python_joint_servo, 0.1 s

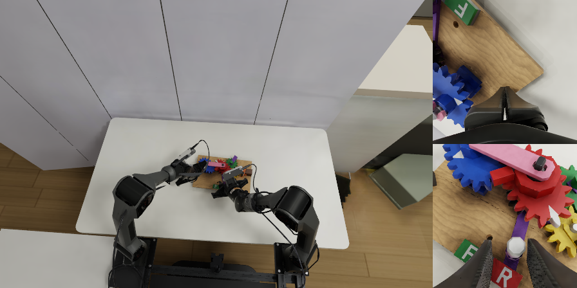R joints 57 110 -38 48 -27 -28, 292 -30 57, 63 32 -71, 45 -89 0, 30. L joints -29 110 -55 0 20 -67, 333 102 33, 29 -18 -94, -55 77 -32, 0. Camera -95 6 1091, 49 0 -87, 3 -100 1
right.servo_j([0.992, 1.916, -0.669, 0.846, -0.474, -0.484])
right.gripper.move(0.030)
left.servo_j([-0.506, 1.916, -0.967, -0.005, 0.356, -1.173])
left.gripper.move(0.000)

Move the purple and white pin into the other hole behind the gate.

right.servo_j([0.984, 1.923, -0.681, 0.844, -0.481, -0.480])
right.gripper.move(0.026)
left.servo_j([-0.506, 1.952, -0.936, 0.003, 0.369, -1.174])
